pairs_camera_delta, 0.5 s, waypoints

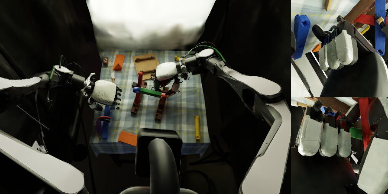R 84 -11 841, -21 97 11, 96 22 -16, 13, tips 45 91 65, 46 52 71, 24 75 6, 38 73 -9, 50 73 -26. L -172 51 821, 1 87 49, 100 -2 2, 32, tips 38 -101 73, 39 -43 75, 23 -73 11, 38 -73 -4, 48 -73 -18. Camera 755, 1 -50 -86

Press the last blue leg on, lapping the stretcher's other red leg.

R: position x=+0 y=+0 z=+0 rotation rx=+0.0 ry=+0.1 rz=+0.1 grip=-13 thumb thumb_x=+0 thumb_y=+0 thumb_z=+0 index index_x=+0 index_y=-1 index_z=+0 | L: position x=+1 y=+6 z=+3 rotation rx=+0.0 ry=+0.2 rz=-0.1 grip=+7 thumb thumb_x=+0 thumb_y=+0 thumb_z=+0 index index_x=+0 index_y=+0 index_z=+0 middle middle_x=+0 middle_y=+0 middle_z=+0
